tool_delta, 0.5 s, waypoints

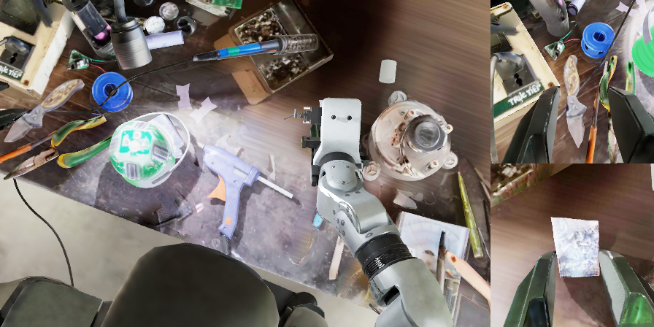R 124 1003 211, 3 71 70, 100 1 -6, 31. L -305 901 220, 62 68 39, 57 -6 -82, 37. Camera 1017, 0 99 15, 100 0 0

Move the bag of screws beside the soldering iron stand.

R499498500500499499511 L500500500500500500499
